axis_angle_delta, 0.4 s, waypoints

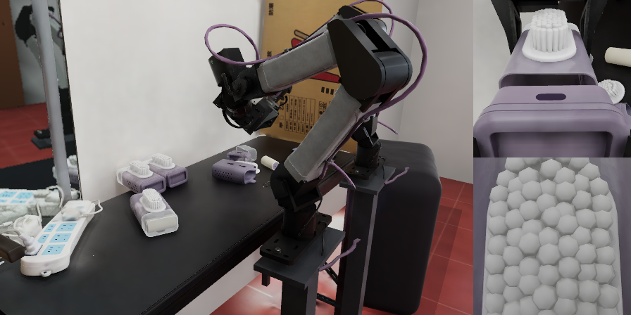R 311 -68 171, 14 89 -43, 81 15 57, 72. L 251 48 221, 43 -81 -39, -80 -15 -58, 69. Camera -272 868 447, 52 -79 -34, -83 -55 0

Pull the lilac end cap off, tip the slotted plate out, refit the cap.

right position: -0.5 0.6 0.4; rotation: 0.75 0.21 0.63 1.9; gripper: 5.2
left position: -2.4 2.6 1.2; rotation: -0.34 0.11 -0.93 4.5; gripper: 5.2
